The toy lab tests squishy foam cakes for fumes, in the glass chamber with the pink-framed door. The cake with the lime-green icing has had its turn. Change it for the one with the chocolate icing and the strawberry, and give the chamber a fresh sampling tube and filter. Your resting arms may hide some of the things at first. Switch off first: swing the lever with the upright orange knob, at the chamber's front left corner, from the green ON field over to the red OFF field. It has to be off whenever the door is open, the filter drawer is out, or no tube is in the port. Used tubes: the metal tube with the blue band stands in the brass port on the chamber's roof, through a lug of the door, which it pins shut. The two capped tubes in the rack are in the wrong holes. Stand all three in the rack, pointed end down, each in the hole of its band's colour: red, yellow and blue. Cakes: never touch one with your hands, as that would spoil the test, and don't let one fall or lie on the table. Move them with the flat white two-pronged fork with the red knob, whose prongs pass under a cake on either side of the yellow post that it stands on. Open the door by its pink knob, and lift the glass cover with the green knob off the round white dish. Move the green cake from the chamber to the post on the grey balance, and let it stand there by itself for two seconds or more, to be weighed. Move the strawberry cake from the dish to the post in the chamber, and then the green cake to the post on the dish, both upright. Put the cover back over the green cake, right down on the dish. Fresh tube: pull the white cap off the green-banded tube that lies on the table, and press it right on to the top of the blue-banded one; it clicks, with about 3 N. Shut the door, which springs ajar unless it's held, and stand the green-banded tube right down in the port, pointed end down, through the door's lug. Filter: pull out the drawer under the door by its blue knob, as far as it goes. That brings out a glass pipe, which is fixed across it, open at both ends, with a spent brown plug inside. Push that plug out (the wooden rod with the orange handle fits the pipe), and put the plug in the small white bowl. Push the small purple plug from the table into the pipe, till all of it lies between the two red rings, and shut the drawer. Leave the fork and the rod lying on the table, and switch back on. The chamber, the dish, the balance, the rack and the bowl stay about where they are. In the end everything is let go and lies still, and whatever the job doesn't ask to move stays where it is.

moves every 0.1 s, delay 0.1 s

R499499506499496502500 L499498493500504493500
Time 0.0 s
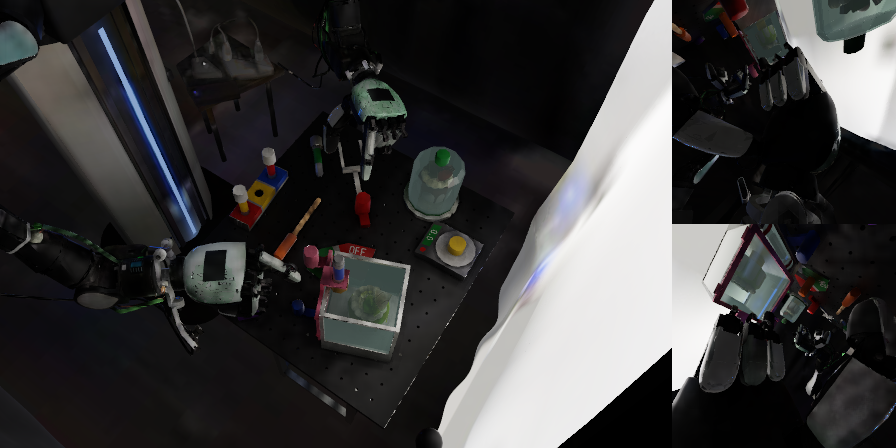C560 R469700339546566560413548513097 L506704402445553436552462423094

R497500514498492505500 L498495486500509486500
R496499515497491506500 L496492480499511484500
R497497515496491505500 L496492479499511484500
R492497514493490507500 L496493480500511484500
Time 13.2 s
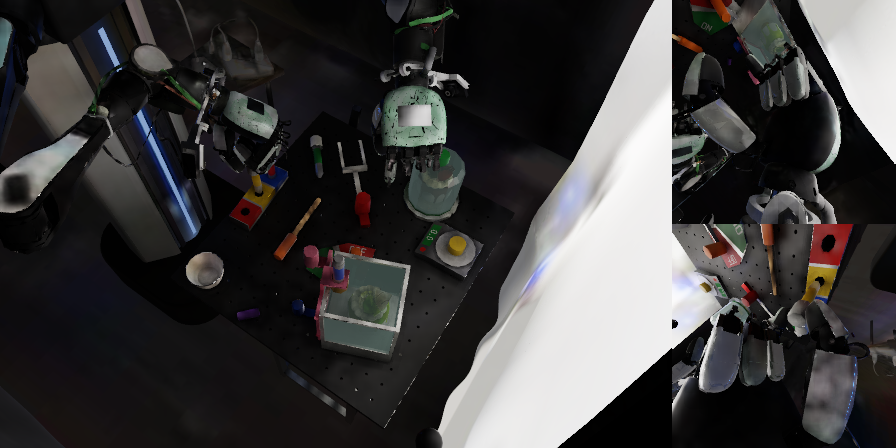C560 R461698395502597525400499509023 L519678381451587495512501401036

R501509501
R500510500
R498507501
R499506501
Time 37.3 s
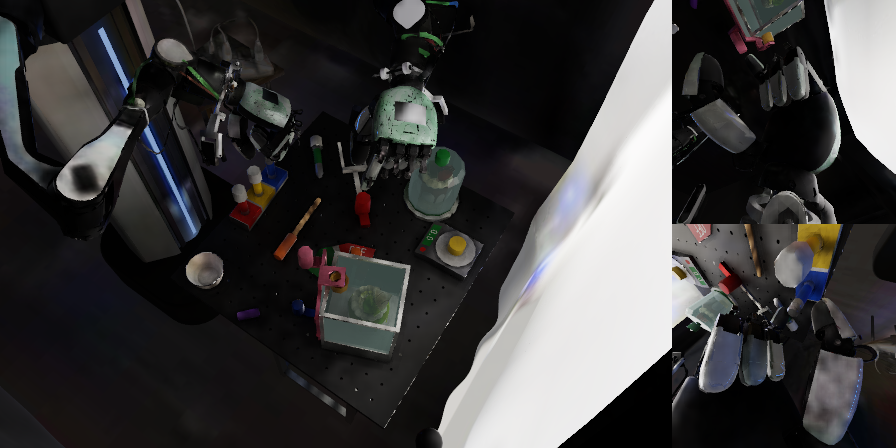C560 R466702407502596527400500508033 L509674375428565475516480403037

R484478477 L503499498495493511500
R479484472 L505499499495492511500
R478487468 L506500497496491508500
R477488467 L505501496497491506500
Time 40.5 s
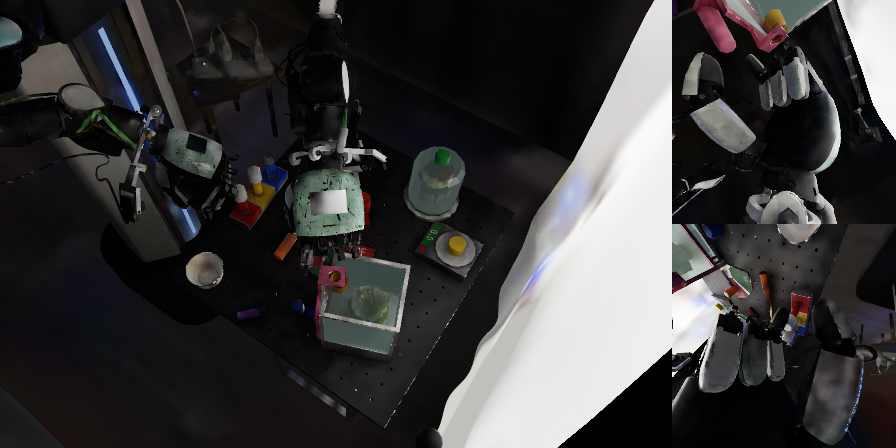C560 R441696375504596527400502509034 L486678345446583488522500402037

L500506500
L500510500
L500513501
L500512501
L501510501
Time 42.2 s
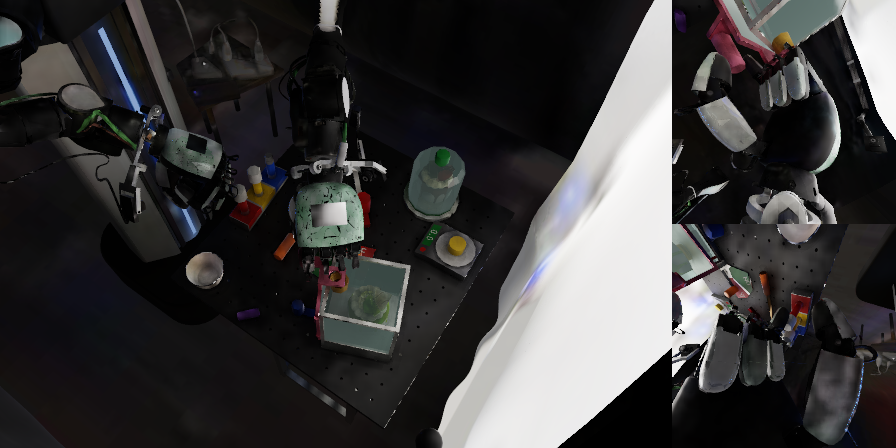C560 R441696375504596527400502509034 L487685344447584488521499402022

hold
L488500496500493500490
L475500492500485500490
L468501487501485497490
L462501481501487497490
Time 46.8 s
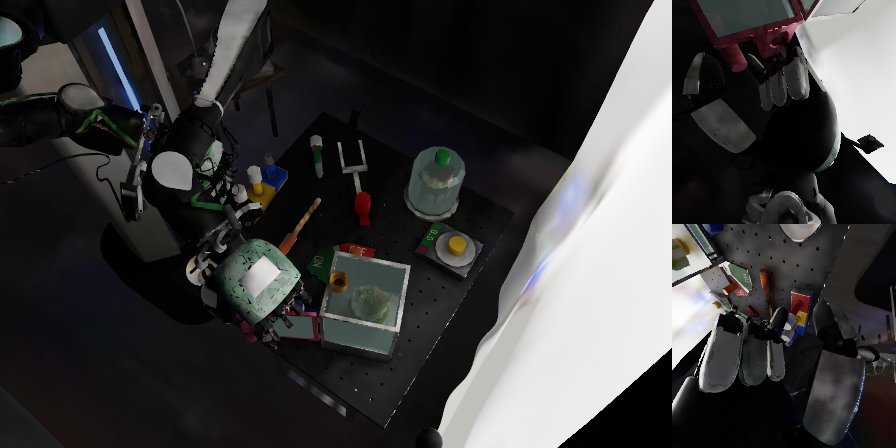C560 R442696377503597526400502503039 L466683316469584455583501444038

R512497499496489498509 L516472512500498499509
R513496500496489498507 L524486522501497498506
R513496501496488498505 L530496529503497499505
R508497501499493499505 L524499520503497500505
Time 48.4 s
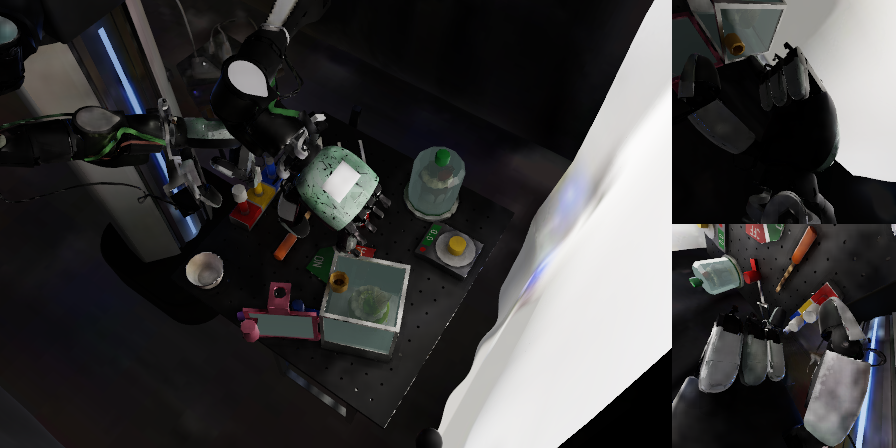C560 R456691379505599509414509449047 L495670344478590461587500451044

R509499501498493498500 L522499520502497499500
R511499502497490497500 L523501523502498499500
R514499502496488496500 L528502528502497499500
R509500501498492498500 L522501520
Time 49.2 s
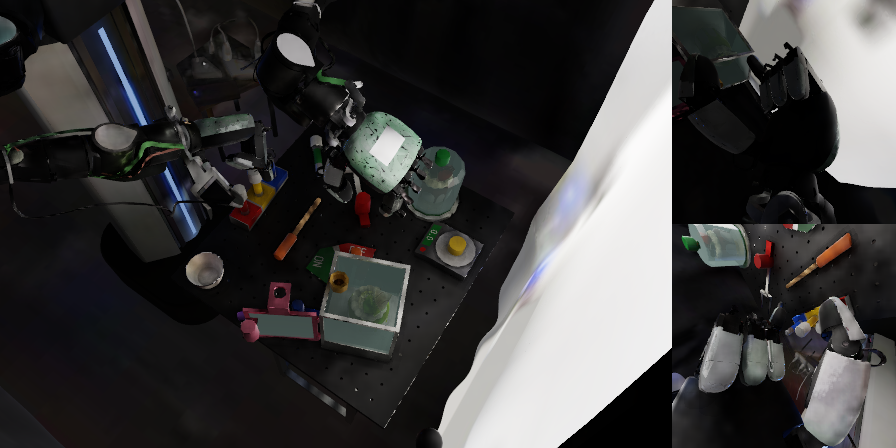C560 R465690380512599503431510428047 L511671360483592466590500456044

R510504503500493499500 L521506520501497499500
R514506503498490498500 L523508523502498499500
R518506504497487496500 L526511528503498499500
R512505503498492498500 L520507521502497499500
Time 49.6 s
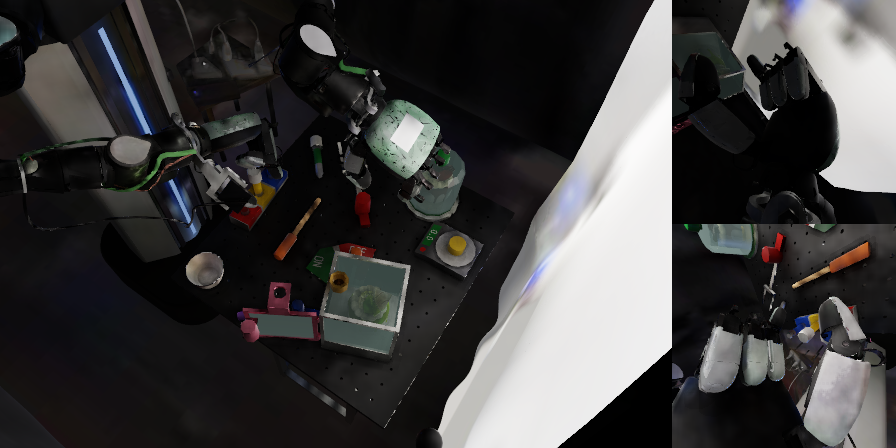C560 R469691380516599502441511420047 L519674368484593468590501457044

R512506504499492499500 L520508521502497499500
R517507505498489497500 L522509523502498499500
R521509505498488496500 L526512528503498499500
R513507504499493498500 L520508521502497499500
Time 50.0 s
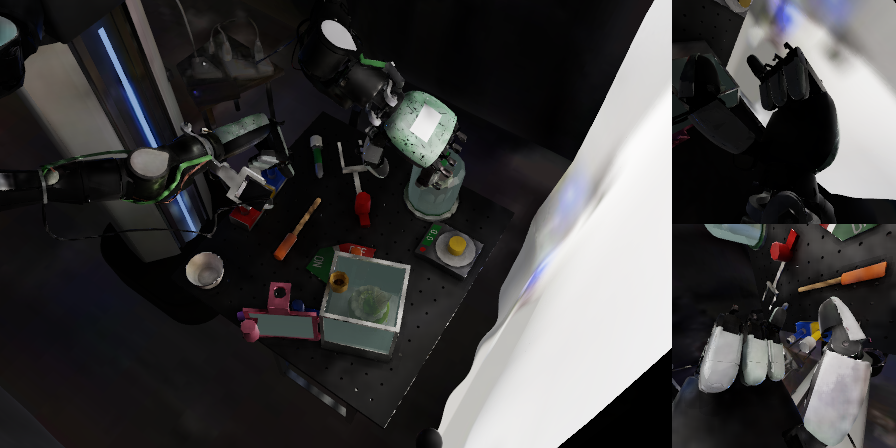C560 R475693381520598501452511413047 L526677375486594470591501459044

R514508505499492498500 L520508521502497499500
R518509506498489496500 L522510523502498499500
R522512507498488496500 L526512528502497499500
R515509504500493498500 L520508521502497499500
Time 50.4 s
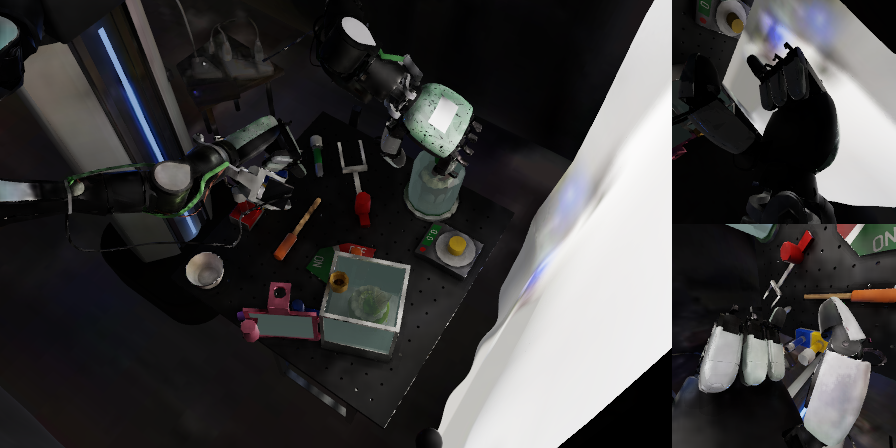C560 R481695382525597501464510407047 L534680383488595472592501462044

R515509506499492498500 L520508521502497499500
R519511506498490496500 L522509523502498499500
R524512507498488495500 L526512528503498499500
R515509506499493498500 L520508522502497499500
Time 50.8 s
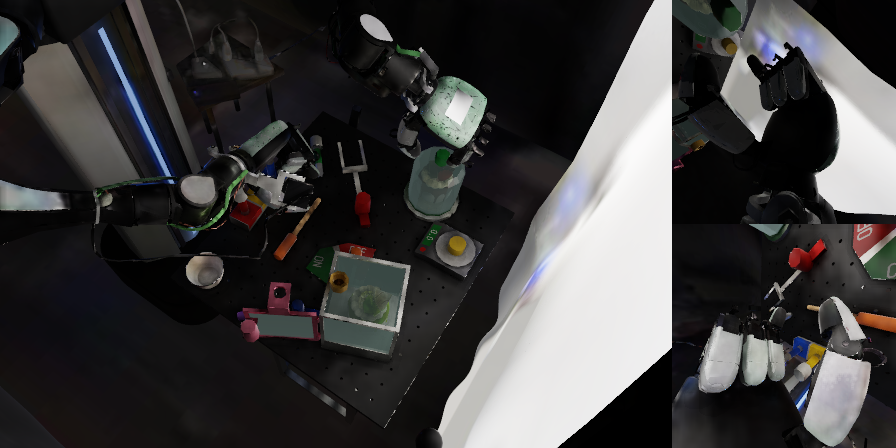C560 R487698383530595502477510403047 L541683390490596475593500464044

R520511508499490496500 L510504512
R528515510497485493500 L503501503
R522514507498490496500
R522513508498491496500
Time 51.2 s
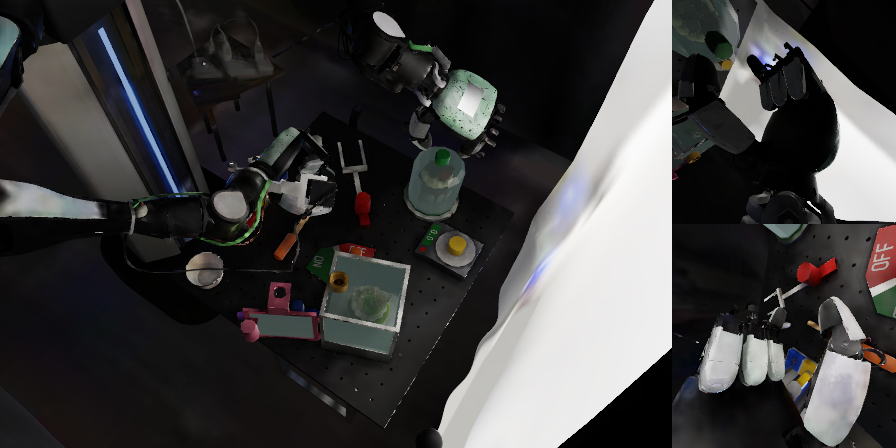C560 R496702385537593503491507401047 L546685395491597476594500466045

R522512510498489494500
R523513509498490494500
R514509506499494497500
R511508507499494498500
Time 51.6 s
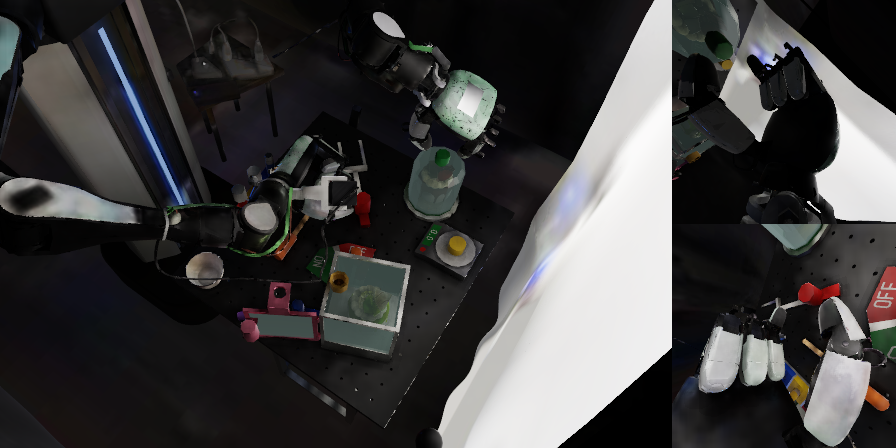C560 R503705386543590505503504400047 L546685395491597476594500466045

R512507506499494497500
R513507505499495497500
R511507505499496498500
R508507505499496498500
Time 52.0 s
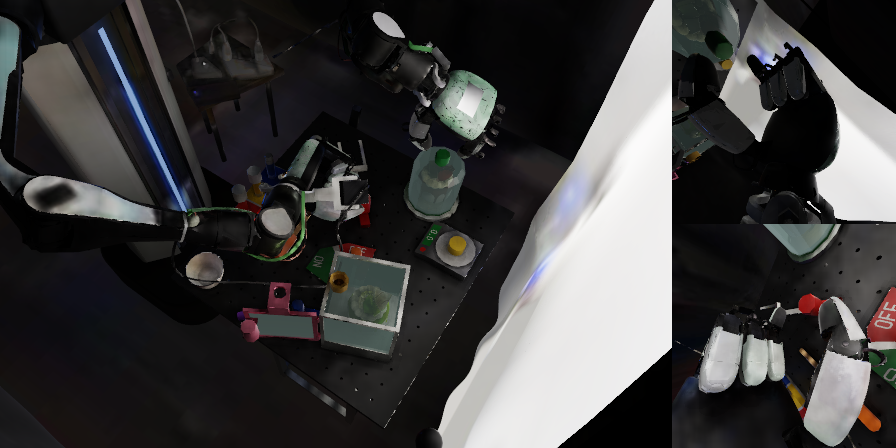C560 R508707387547588507510503401047 L546685395491597476594500466045

R507506505499497498500
R507505504499497499500
R507505504499497499500
R506504503499497498500
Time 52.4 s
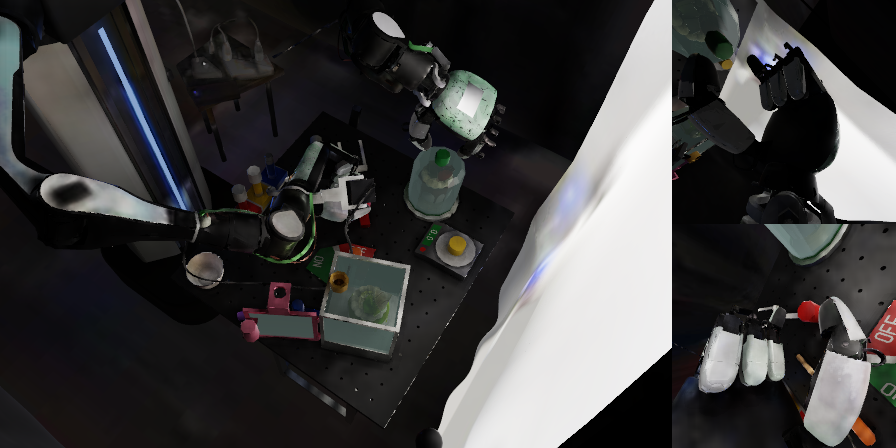C560 R510709388548587508514501401047 L546685395491597476594500466045

R504502503
R501502502
hold
hold
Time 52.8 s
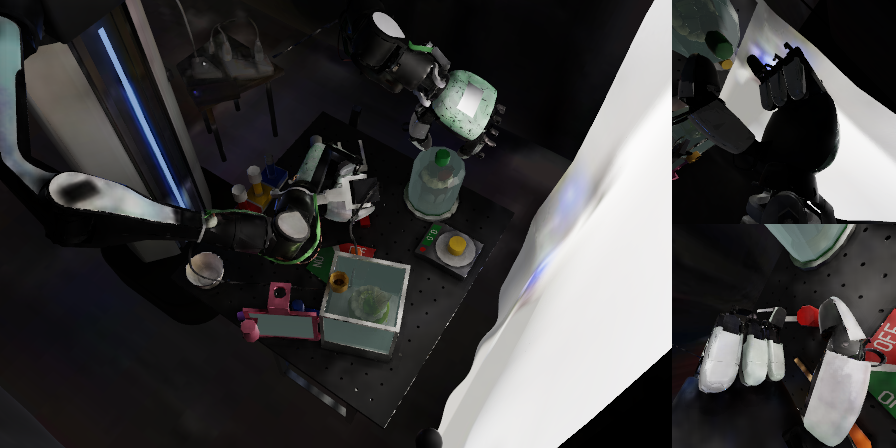C560 R511709389550586508516500401047 L546685395491597476594500466045

hold
R501507500
R501512500
R501514499500501501500
R501511500
R501509501
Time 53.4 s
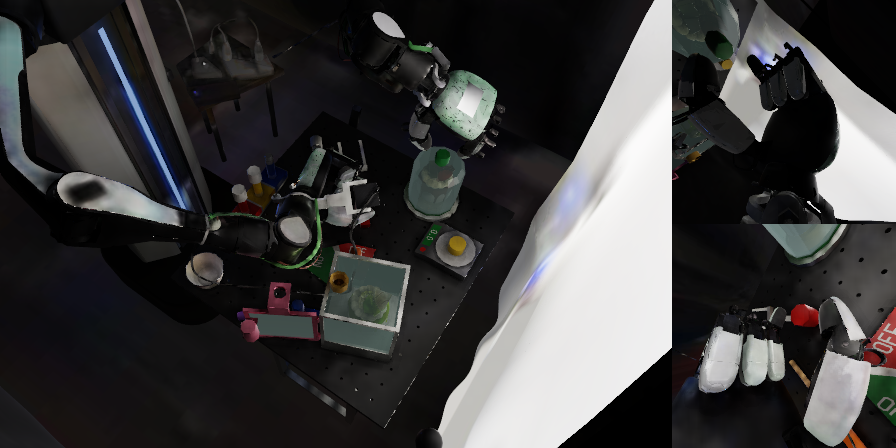C560 R512713388550587508516499401047 L546685395491597476594500466045

R501506501
R500506501
R500507500
R500508500
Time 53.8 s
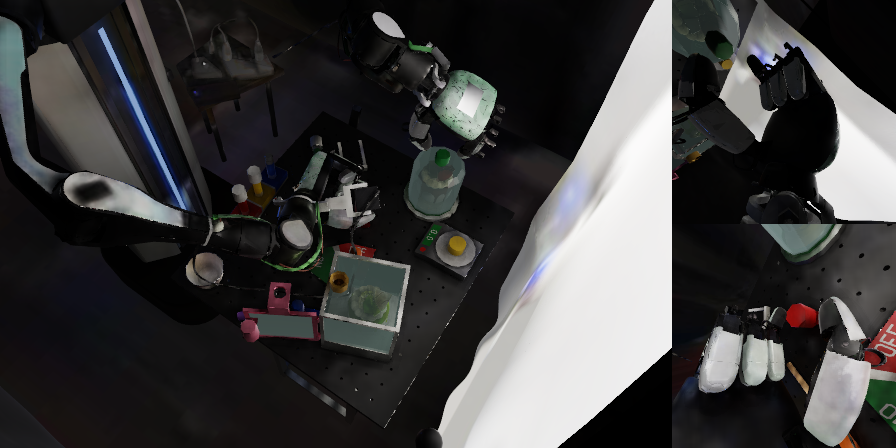C560 R512716388550586508516500401047 L546685395491597476594500466045

R500506500500501500460
R500502501501501500460
R500500501501500500465
R500500500500500500478
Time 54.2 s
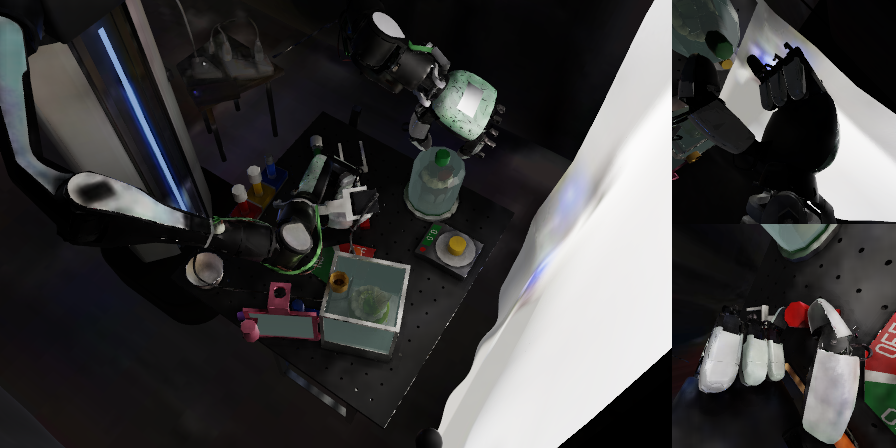C560 R512717388550586508516500401027 L546685395491597476594500466045

R500500500500500500478
R500500500500500500478
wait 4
L500506500
L500510500
L499512501
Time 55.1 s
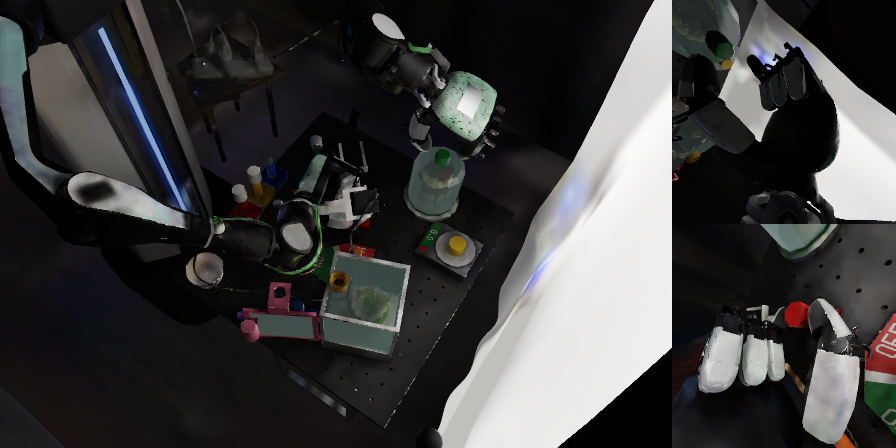C560 R512717388550586508516500401027 L546686395491597476594500466045

L500510501
L500509501
L500506501
L500506500
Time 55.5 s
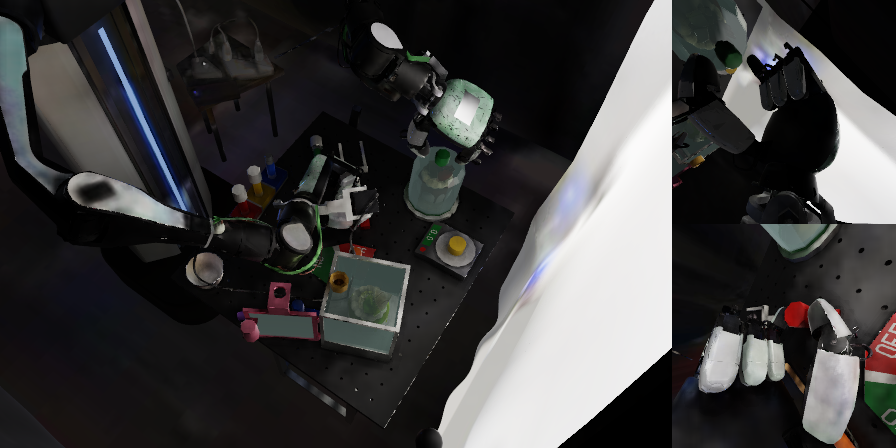C560 R512717388550586508516500401027 L545690395491597476594500466045

L501506500
L500507500
L500505501500500500460
L501502501500500500460
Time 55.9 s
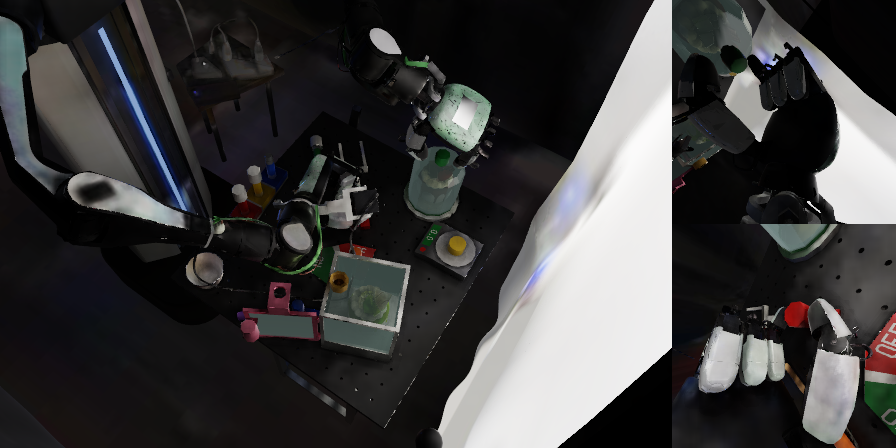C560 R512717388550586508516500401027 L545692395491597476594500466040

L501500500500500500467
L501500501500500500481
L501500501500500500481
L501500500500500500481
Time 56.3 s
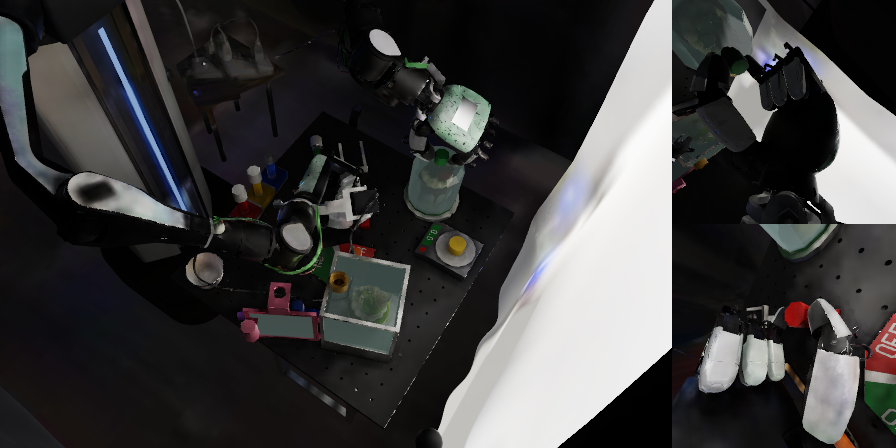C560 R512717388550586508516500401027 L545693395491597476594500466023

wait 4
R495486500500502500490 L500495501
R489472500500504500490 L500491501
R485462499500505498490 L500488500
R491470495500504497490 L501490499
R485474492499504498490 L501487499
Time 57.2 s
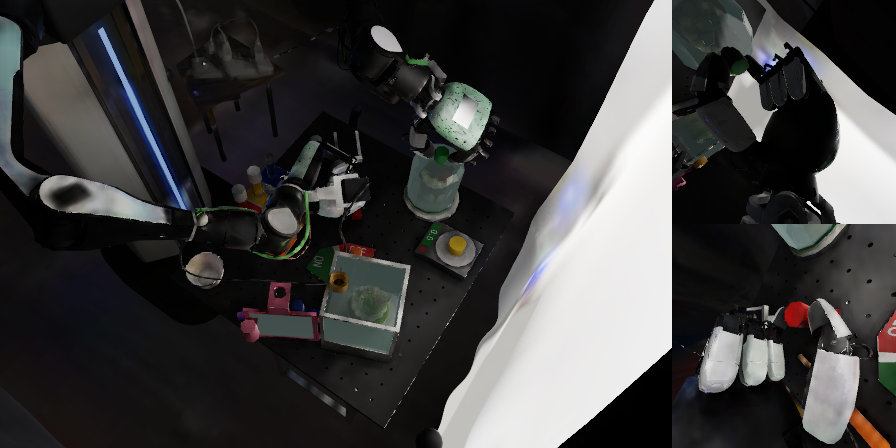C560 R508710390549587506512500401027 L545691395490597477594501466023

R477475492499506500490 L501482499
R472469492500507500490 L501478499
R480476493500505499490 L501483499
R472474489499508499490 L501476499
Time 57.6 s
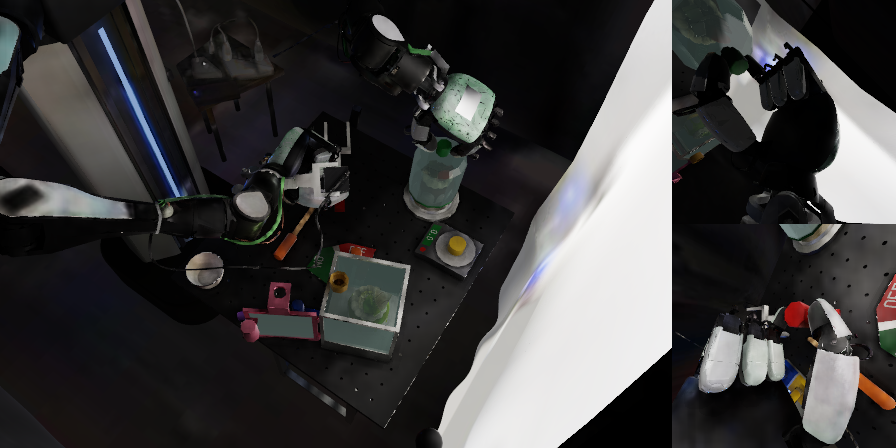C560 R500702389548588503506500400027 L545686395490597477594501466023

R462470485498514501490 L501467500
R458470483497516501490 L501460498
R462476480497517500490 L500461497
R474484482497514499490 L500472496
